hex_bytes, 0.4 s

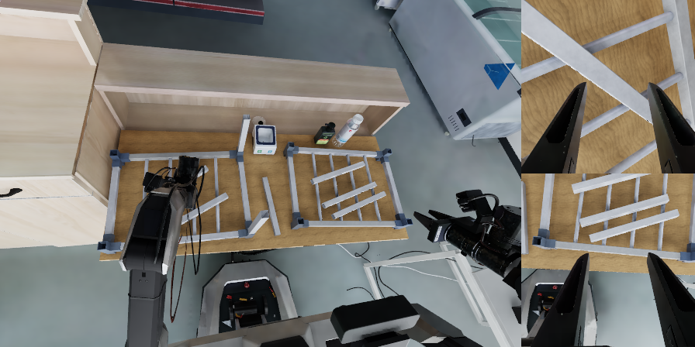R 519 518 166, -10 71 69, 99 0 15, 43. L -148 809 323, -33 81 48, 21 -43 88, 44. Camera 947, 16 89 42, 98 -18 0

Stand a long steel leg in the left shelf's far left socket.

80080080080080080095493F6BF850A0F73452B94B
